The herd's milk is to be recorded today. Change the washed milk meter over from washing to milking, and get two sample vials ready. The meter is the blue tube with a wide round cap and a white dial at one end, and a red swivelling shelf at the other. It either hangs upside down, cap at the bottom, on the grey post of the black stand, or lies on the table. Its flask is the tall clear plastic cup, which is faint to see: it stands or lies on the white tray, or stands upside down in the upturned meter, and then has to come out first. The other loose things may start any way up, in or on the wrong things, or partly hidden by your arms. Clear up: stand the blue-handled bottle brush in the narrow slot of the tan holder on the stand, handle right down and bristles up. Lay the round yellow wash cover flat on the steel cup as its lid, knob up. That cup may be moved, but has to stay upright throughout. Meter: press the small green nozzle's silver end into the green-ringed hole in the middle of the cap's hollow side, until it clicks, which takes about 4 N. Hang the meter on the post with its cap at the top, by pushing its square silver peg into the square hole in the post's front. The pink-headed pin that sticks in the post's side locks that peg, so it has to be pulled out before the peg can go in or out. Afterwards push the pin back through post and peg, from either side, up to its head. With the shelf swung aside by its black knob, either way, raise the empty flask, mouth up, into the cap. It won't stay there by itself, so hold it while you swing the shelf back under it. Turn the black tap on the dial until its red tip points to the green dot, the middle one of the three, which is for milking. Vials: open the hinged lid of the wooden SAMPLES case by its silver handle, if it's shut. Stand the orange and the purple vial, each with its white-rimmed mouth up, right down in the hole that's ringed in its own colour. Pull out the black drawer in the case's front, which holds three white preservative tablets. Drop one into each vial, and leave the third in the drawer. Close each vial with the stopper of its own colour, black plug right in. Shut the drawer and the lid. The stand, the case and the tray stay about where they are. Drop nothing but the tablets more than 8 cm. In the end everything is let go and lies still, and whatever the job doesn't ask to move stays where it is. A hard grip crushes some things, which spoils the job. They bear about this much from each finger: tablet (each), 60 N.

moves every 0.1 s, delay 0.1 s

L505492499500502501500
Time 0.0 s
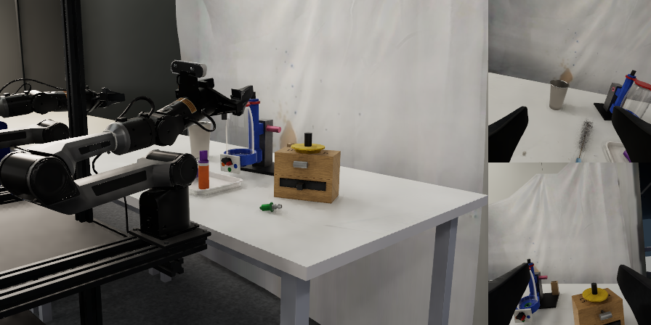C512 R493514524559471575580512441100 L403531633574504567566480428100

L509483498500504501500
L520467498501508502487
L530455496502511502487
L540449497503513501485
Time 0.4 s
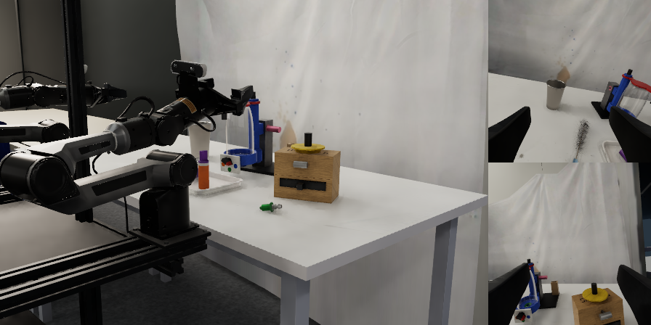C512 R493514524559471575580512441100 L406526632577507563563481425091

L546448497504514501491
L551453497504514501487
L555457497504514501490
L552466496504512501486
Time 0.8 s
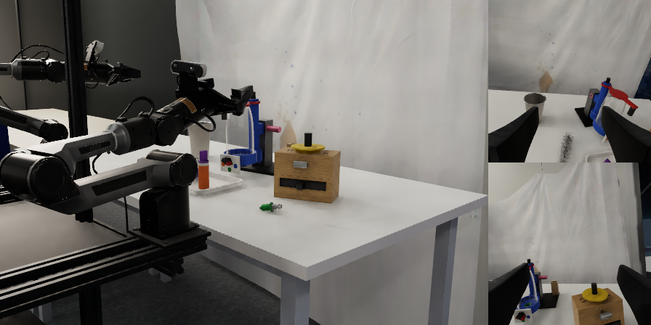C512 R493514524559471575580512441100 L421511632585509551552485416072

L548472495503511501491
L543477495503510500500
L543480494503509500490
L544483493502509500490
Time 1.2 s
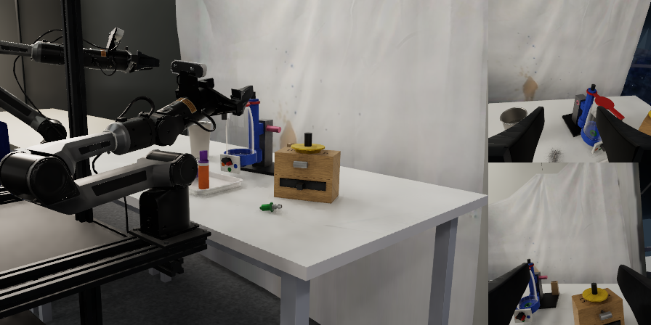C512 R493514524559471575580512441100 L436504631590510541542489410059

L544484492501509500495
L544487490501509499492
L545489488501509499492
L544490488501509499500
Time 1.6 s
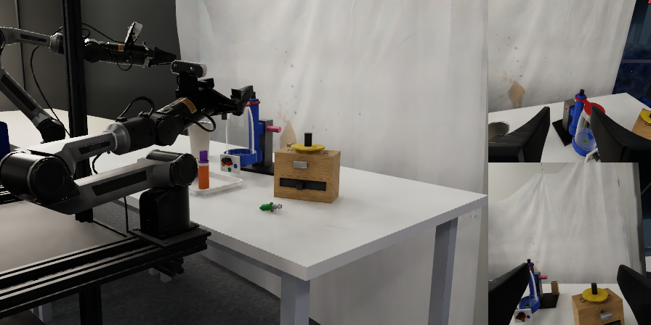C512 R493514524559471575580512441100 L450501629594512533534491406046

L544492486502509499500
L544494485502509499500
L544495484501509498500
L543497482501508498500
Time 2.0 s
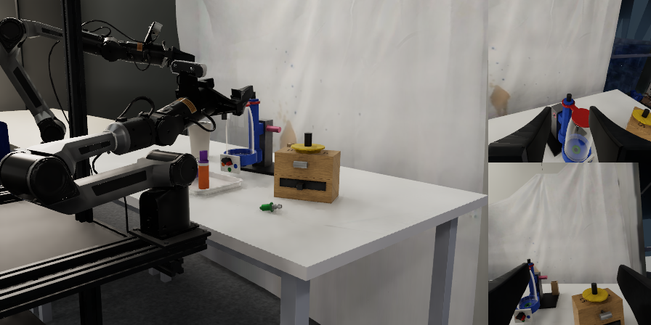C512 R493514524559471575580512441100 L465501625596514525526493404044

L543499480501508499500
L542500480501508499500
L541502480500508499500
L540504478500508498500
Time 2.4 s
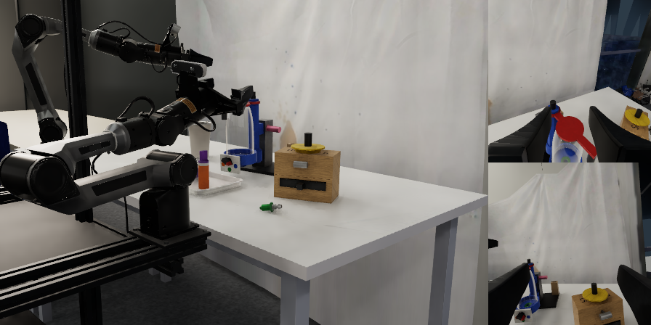C512 R493514524559471575580512441100 L478503620597516517518495402044

L539505477501508498500
L538506475501508498500
L537508474501508498500
L536508474500508498500
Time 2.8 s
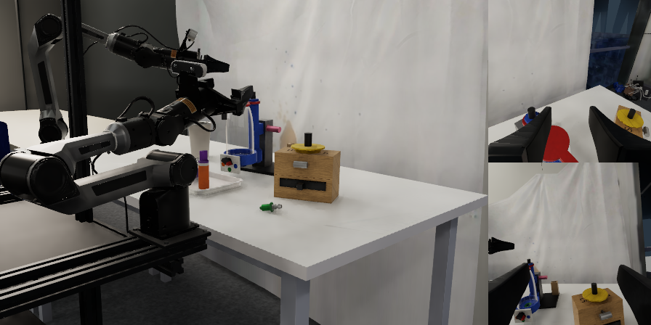C512 R493514524559471575580512441100 L490507613598517509510496401044

L535509473500508498500
L534511472501508498500
L532511471501507498500
L530513470501507499500
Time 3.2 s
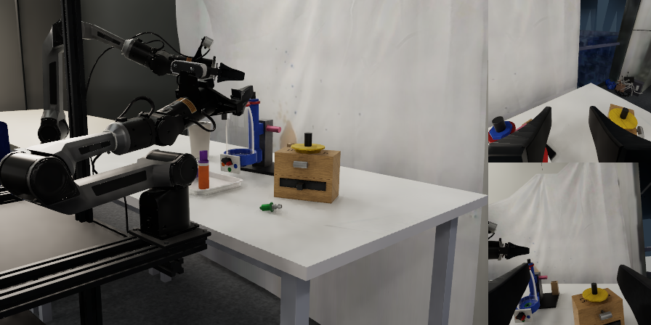C512 R493514524559471575580512441100 L501513606598517501502497400044

L530514469501508498500
L529513470500507498500
L527515469499507498500
L526516467500507498500
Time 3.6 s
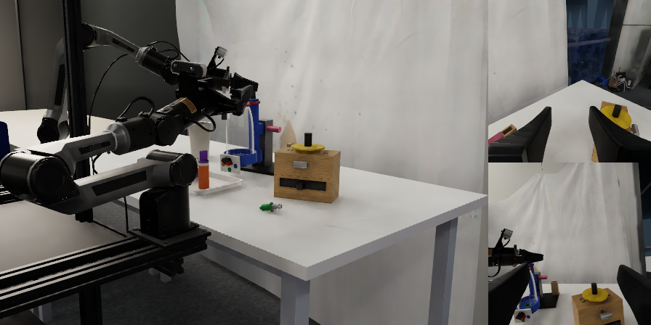C512 R493514524559471575580512441100 L511520597598519494495498400044

L524516467500507498500
L523517466500508498500
L522518466500507498500
L520518466500507498500
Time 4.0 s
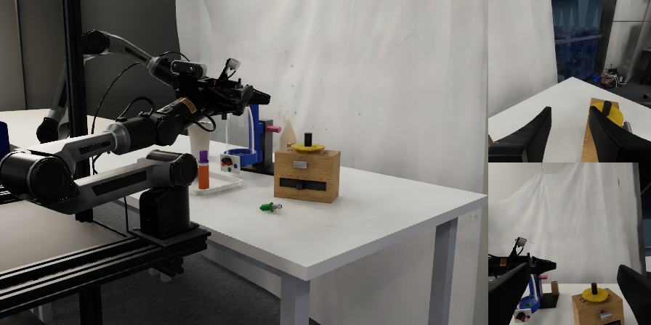C512 R493514524559471575580512441100 L518529588597520488488499401044

L518520465500507498500
L518520465500507498500
L517519466500507498500
L515518468500506498500
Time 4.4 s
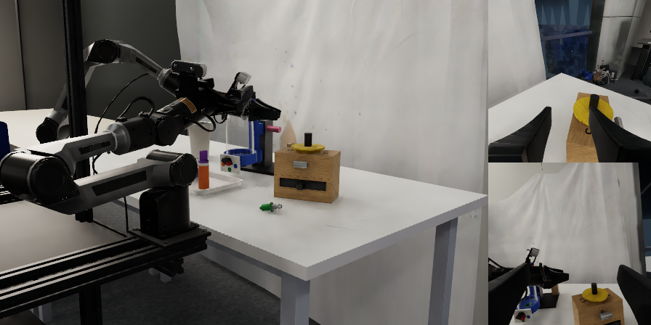C512 R493514524559471575580512441100 L524538578596521481481499402044

L513515472500506497500
L511511475500505497500
L510508479500504497500
L507502484500503498500
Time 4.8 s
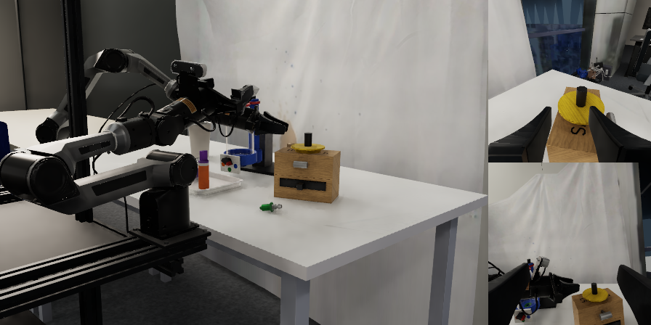C512 R493514524559471575580512441100 L528545571595521476476500403044

L507500487499502498500
L508499490499502497500
L508501490
L508502490
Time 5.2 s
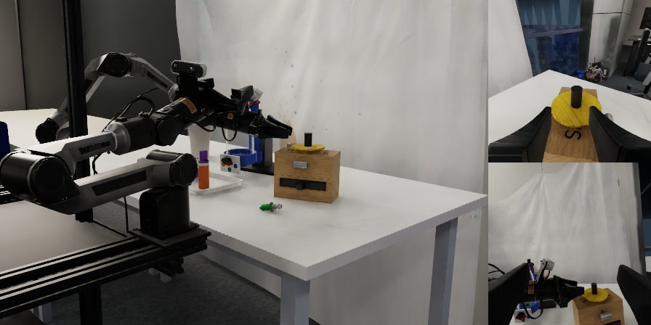C512 R493514524559471575580512441100 L530547568595520475475500403044

L508501490
L508500490
L507500490
L504499491
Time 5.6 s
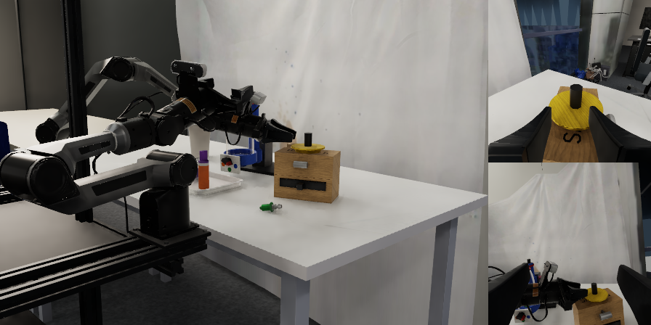C512 R493514524559471575580512441100 L532549567595520475474500403044

L502498493
L501496494
L501496494
L501496495
L501496495
L501496494
L501496494
L501496495
L501496495
L501496494
L501496494
L501496495
L504495493
L508493491
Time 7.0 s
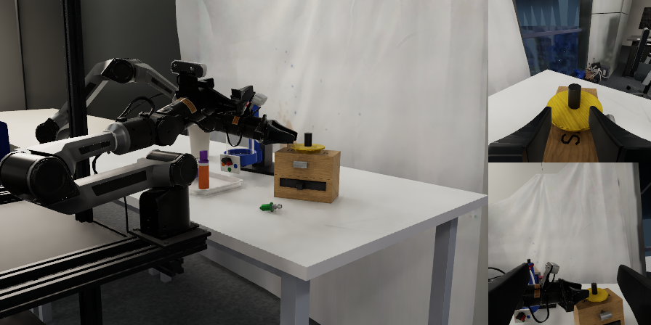C512 R493514524559471575580512441100 L533550567595520474474500403044

L511492487
L513492484
L514494483
L515496484
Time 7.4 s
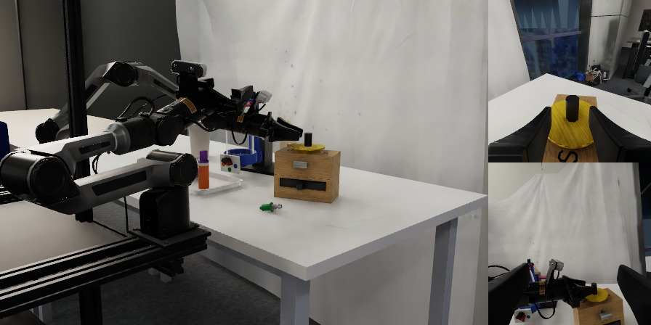C512 R493514524559471575580512441100 L537547564595518475474501403044

L515499487
L514501489
L512501491
L507501492
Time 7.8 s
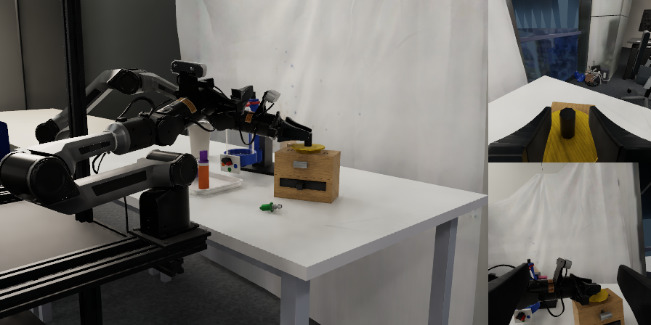C512 R493514524559471575580512441100 L542547562595518474474501403044

L503500493
L501499494
L500500496
L500502498
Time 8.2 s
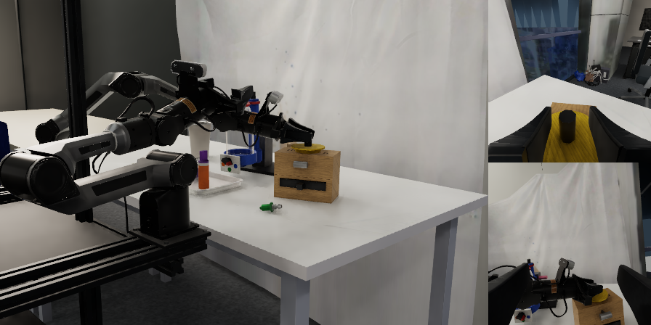C512 R493514524559471575580512441100 L543548561595519474474501403044

L499504500
L499505502
L499505503
L500503501
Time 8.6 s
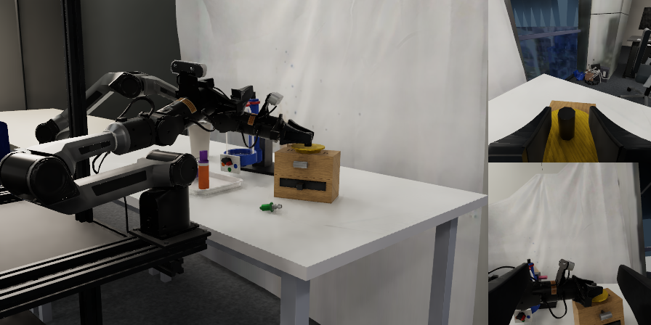C512 R493514524559471575580512441100 L543549561595519474473501404044

hold
hold
hold
L500499500498501499460
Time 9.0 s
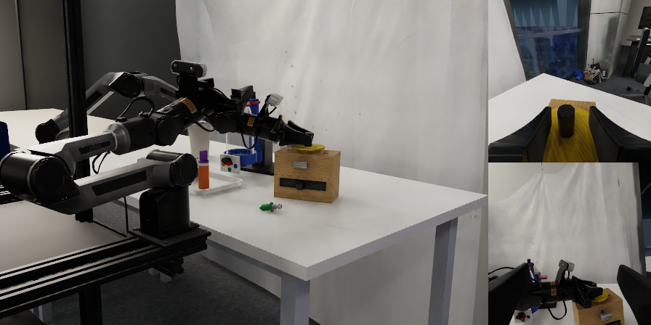C512 R493514524559471575580512441100 L542550561595519474473501404044

L500500500499501499460
L500500500499501499472
L500501500500500500482
L500501500499500500482
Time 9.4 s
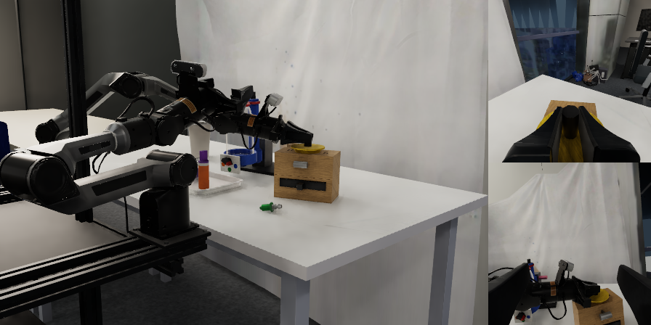C512 R493514524559471575580512441100 L543549561594518473472500404018

L500501500500500500482
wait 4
L497497501
L494493502
L490485505
L487476509
